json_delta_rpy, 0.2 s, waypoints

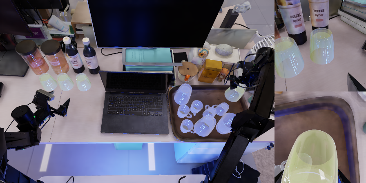R 434 -523 133, 10 -3 -99, -17 -99 2, 59. L 409 304 99, 88 -41 -22, -43 -90 -3, 85. Camera -4 -29 847, 51 -3 -86, -1 -100 2

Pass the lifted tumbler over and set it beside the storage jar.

{"right": {"position": {"x": -4.0, "y": 51.8, "z": 38.2}, "rotation": {"roll": -0.3, "pitch": -1.2, "yaw": -4.9}, "grip": 0.20}, "left": {"position": {"x": -20.2, "y": -32.3, "z": 4.7}, "rotation": {"roll": -0.1, "pitch": 0.3, "yaw": 1.3}, "grip": 0.98}}
